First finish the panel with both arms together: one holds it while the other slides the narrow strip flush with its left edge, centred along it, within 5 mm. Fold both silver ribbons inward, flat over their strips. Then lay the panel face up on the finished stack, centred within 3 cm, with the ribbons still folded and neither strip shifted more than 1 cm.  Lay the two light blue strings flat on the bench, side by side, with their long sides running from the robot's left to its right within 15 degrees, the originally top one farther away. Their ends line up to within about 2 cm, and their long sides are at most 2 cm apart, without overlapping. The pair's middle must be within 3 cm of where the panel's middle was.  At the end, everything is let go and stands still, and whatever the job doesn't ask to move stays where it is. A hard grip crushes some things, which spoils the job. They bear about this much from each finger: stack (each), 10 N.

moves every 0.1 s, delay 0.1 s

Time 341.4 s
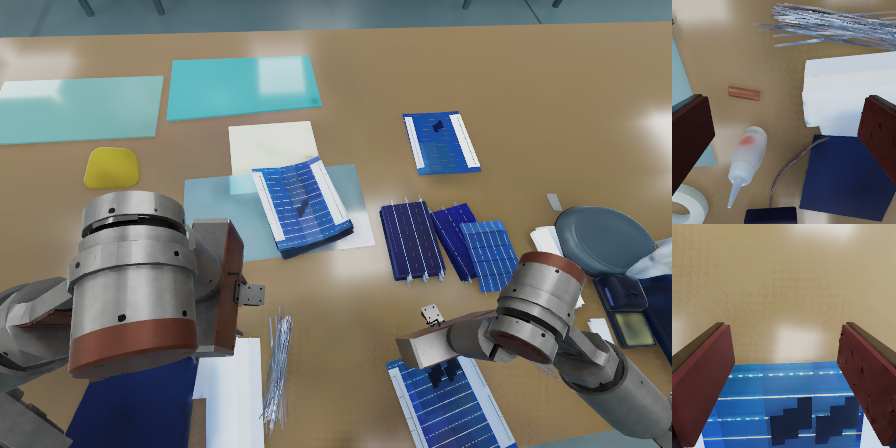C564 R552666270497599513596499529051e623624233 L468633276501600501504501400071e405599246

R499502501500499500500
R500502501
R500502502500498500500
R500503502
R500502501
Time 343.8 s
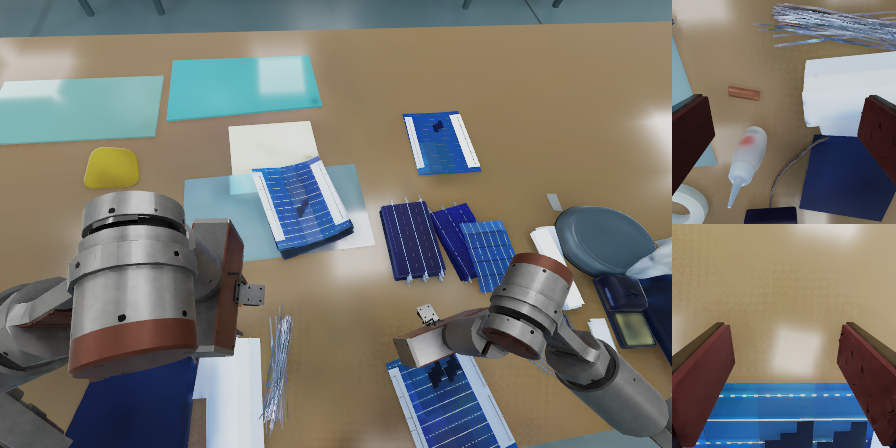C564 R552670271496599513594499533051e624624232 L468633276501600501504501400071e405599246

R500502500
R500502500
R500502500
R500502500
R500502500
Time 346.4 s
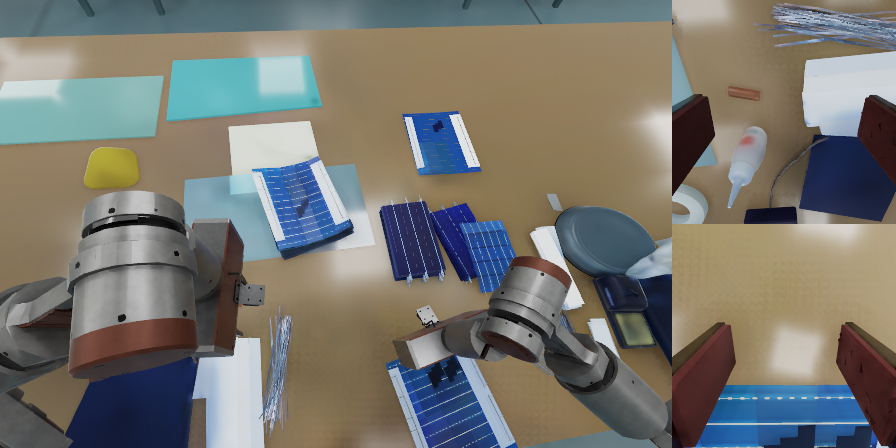C564 R552671271496599513594499533051e625625232 L468633276501600501504501400071e405599246

R501500497
R501500497
R501500497
R501500497
R501500497
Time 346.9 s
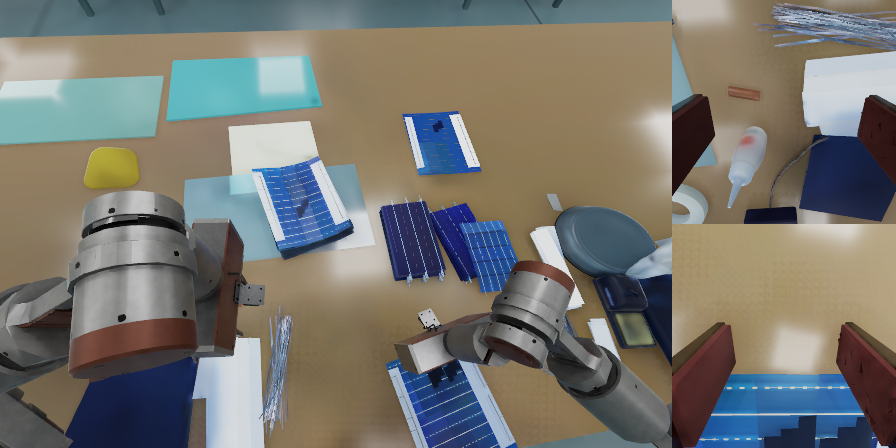C564 R553671269496599513594499533051e625625231 L468633276501600501504501400071e405599246

R501500497
R501501496
R501501496
R501500497
R501500497
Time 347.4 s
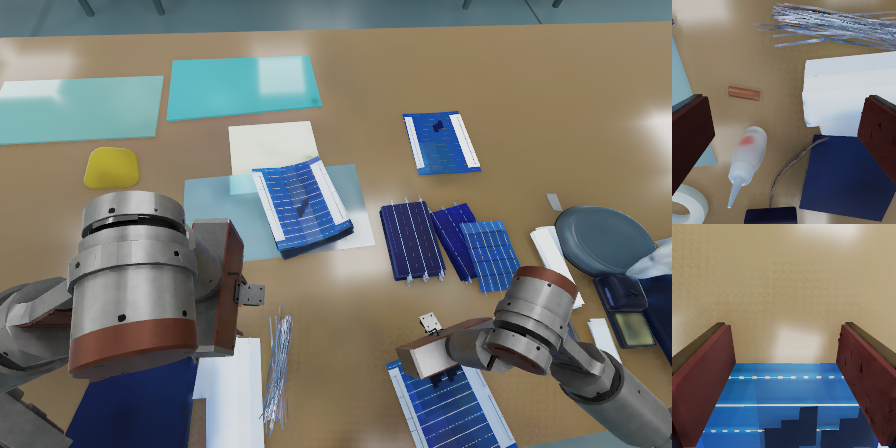C564 R553671267496599513594499533051e626626230 L468633276501600501504501400071e405599246

R501500497
R501500497
R501500497
R501500497
R501500497
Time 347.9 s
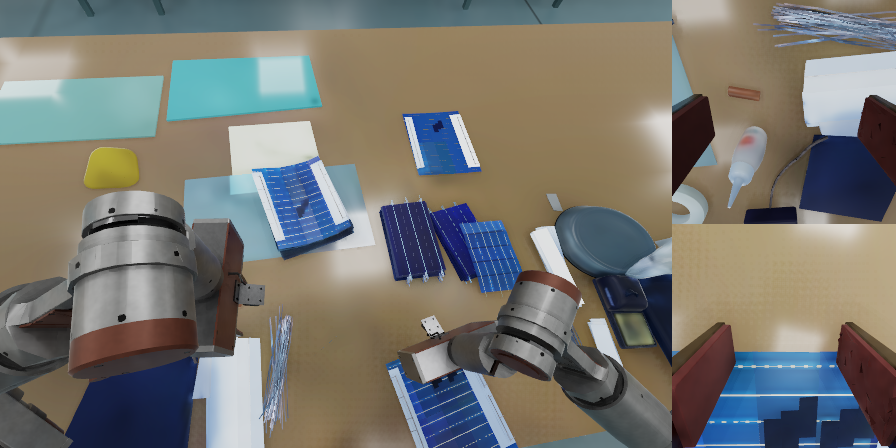C564 R554671266496599513594500533051e627627229 L468633276501600501504501400071e405599246

R501500497
R501500496
R501500496
R501500499
R500498501
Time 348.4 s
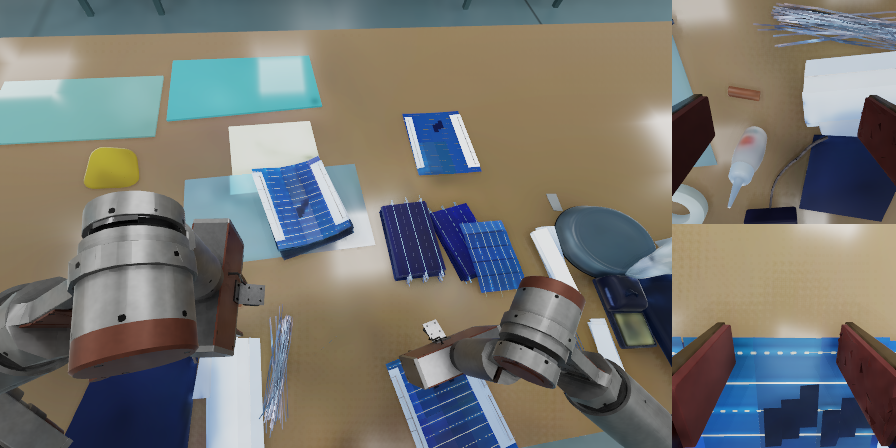C564 R554671264496599513594499533051e627627229 L468633276501600501504501400071e405599246

R499492502
R499488503
R500474502
R500461501
R499475501
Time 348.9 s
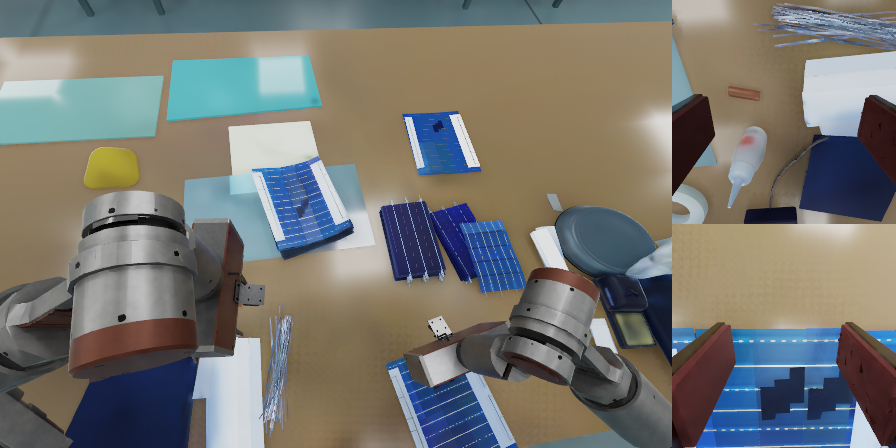C564 R555663265497599512595498533051e626625231 L468633276501600501504501400071e405599246

R499494500
hold
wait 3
R499503503500500500505
R498507505500500500505
R498508505
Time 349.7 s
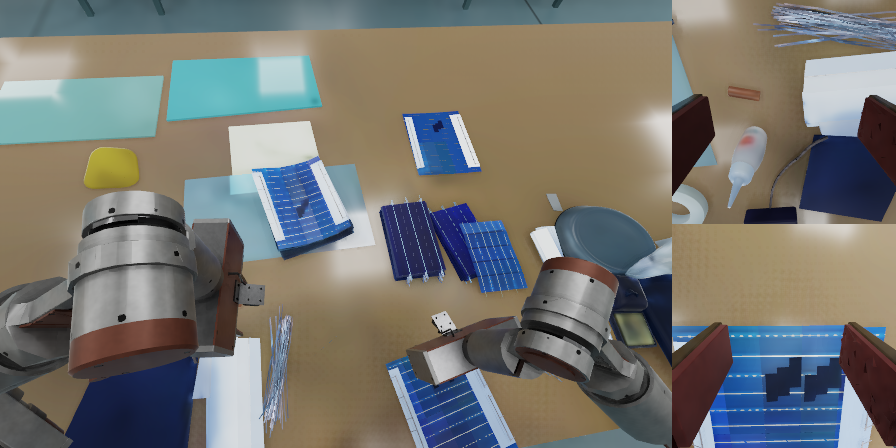C564 R554660266497599513595499532054e624623234 L468633276501600501504501400071e405599246

R499507504
R499507504
R499506504
R499504503
R499504502500500500505
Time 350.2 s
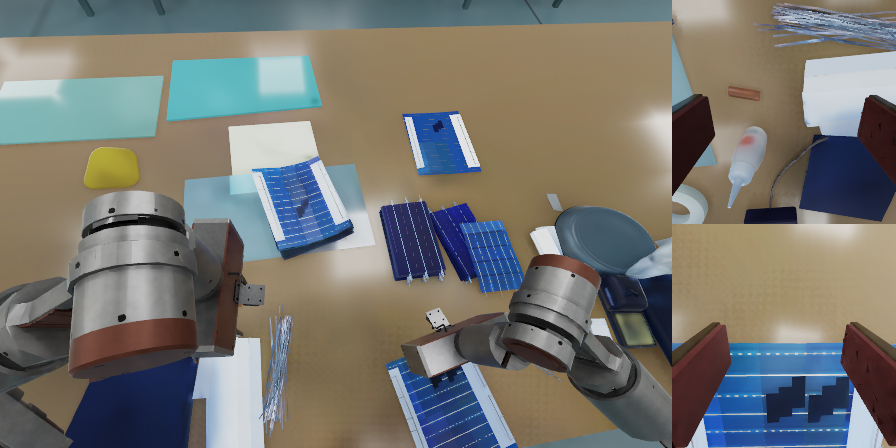C564 R553663268497599512595499532055e624624233 L468633276501600501504501400071e405599246

R500504502500500500505
R500504502
R499504502
R499504502
R499503502
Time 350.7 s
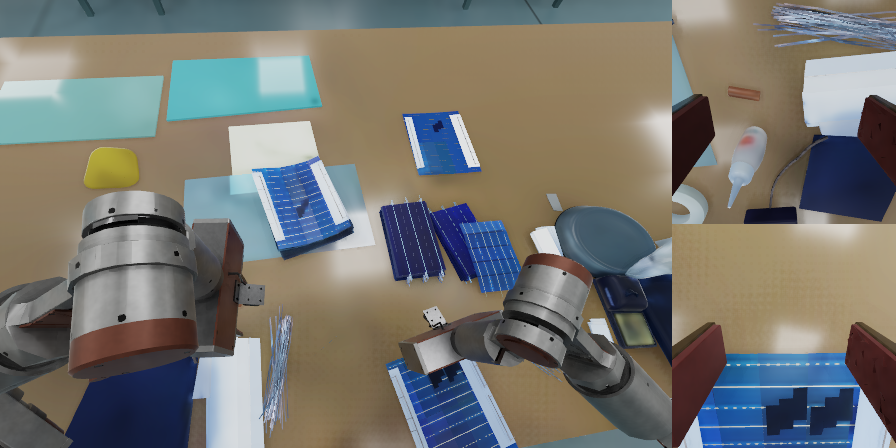C564 R553665269496599513595499532060e624624233 L468633276501600501504501400071e405599246

R500502502
R500502502
R500502501
R499502501
R499502502
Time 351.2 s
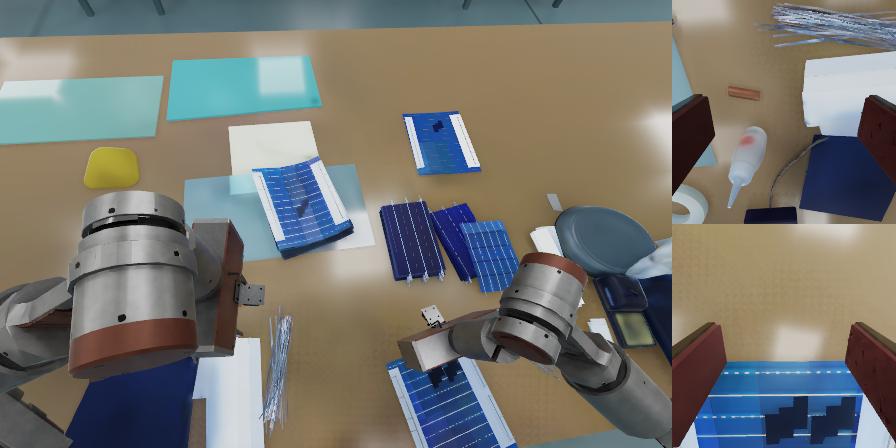C564 R553666270497599512595499532060e624624233 L468633276501600501504501400071e405599246

R500502501
R500502501
R500503501
R500502501
R500502501
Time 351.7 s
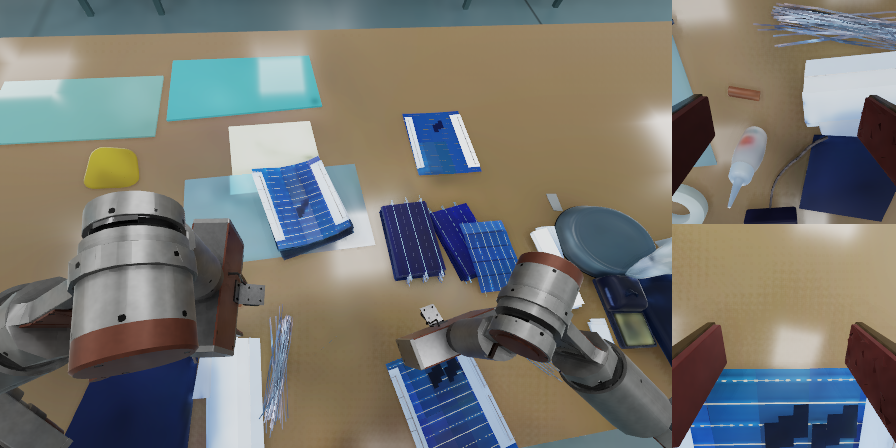C564 R553667270496599512595499532060e624624233 L468633276501600501504501400071e405599246

R499502502
R499502502
hold
hold
hold
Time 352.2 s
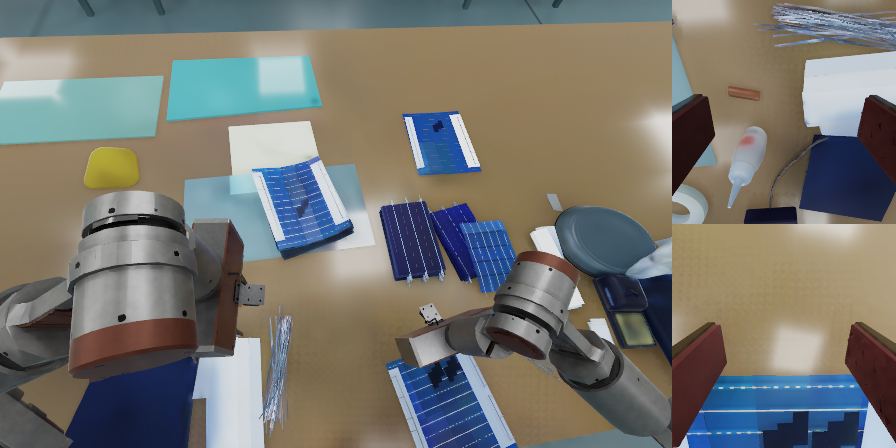C564 R553668271497599512595499532060e624624233 L468633276501600501504501400071e405599246

hold
R500501500
R500502500
R500503500
R500503500
R500502500
R500502500
R500503500
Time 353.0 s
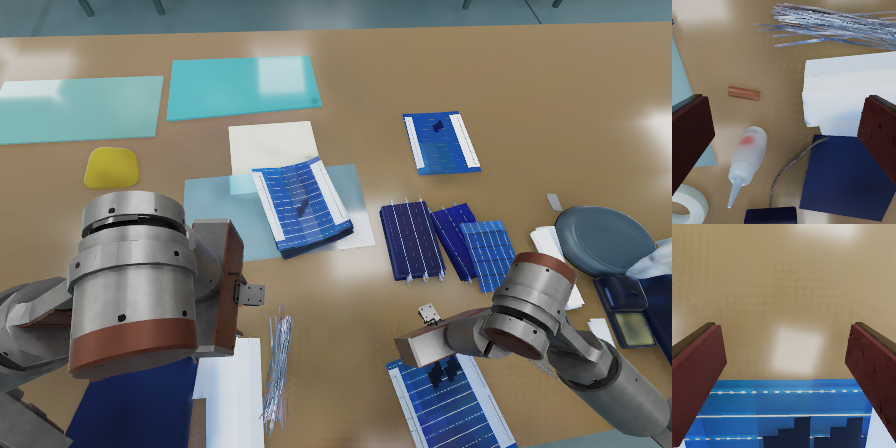C564 R552669271497599513595499532060e624624233 L468633276501600501504501400071e405599246

R500502499
R500501499
R500502500
R500502500
R500502500
hold
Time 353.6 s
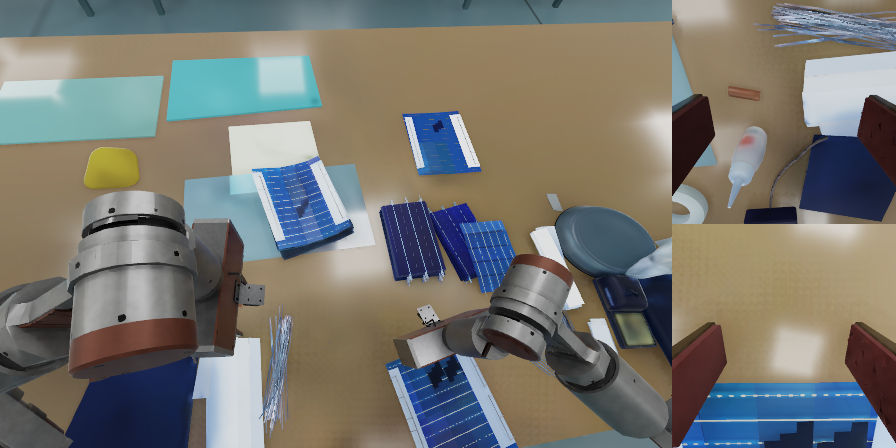C564 R552670271496599513595499533060e625625232 L468633276501600501504501400071e405599246

R500502500
R500502500
R500502500
R500502500
R500502500
